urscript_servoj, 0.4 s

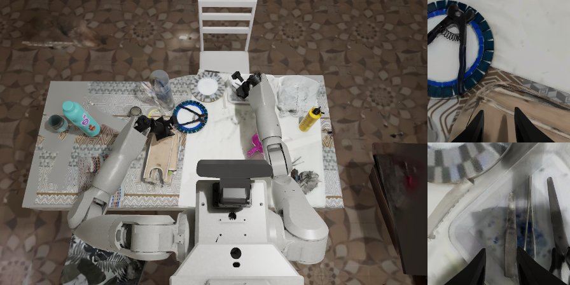R joints -38 -3 13 49 44 -45 65, 768 -97 53, 21 33 -92, 73 -67 -7, 29. L joints 7 51 -21 -104 -1 31 64, 502 257 122, 17 -52 -84, -96 -28 -2, 30. Camera -15 51 1409, 34 0 -94, 1 -100 1
servoj([-0.6712, -0.0556, 0.2200, 0.8620, 0.7637, -0.7929, 1.1327]) # right
rq_move(172) # right
servoj([0.1202, 0.8866, -0.3641, -1.8142, -0.0100, 0.5430, 1.1209]) # left
rq_move(171) # left

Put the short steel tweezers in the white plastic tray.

servoj([-0.4980, -0.3061, 0.3101, 1.2690, 0.7987, -0.6786, 1.4684]) # right
rq_move(167) # right
rq_move(168) # left
